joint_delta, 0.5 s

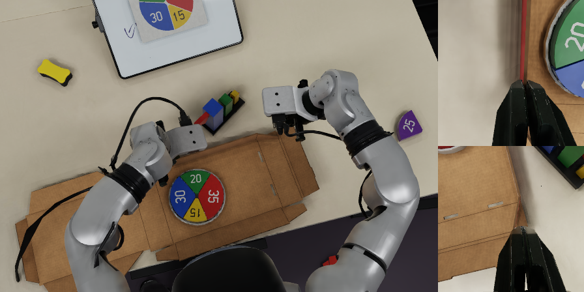R joints -70 -65 58 28 24 19 77, 334 -191 90, 8 46 -88, 98 -19 -1, 0. L joints -91 24 -83 29 -26 50 -59, 333 35 46, 3 -14 -99, -100 -4 -3, 2. Camera 63 10 929, 29 -8 -95, -27 -96 0

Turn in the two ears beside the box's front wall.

R478489548496534492481500 L503508504471490526503498
